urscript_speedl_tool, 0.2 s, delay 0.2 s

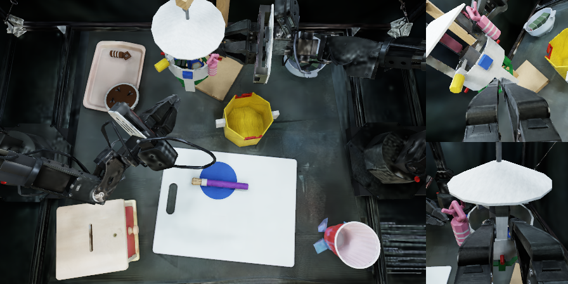R 11 452 312, -100 3 9, 9 1 100, 13. L -71 493 208, 59 13 80, 54 67 -51, 0. Camera 721, 1 97 24, 100 -1 0

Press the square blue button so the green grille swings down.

speedl(in_tool([0.000, 0.000, 0.000, 0.00, 0.00, 0.00]), a=5) # right
rq_move(255) # right
speedl(in_tool([0.005, -0.006, 0.031, 0.01, 0.01, 0.02]), a=5) # left
rq_move(255) # left
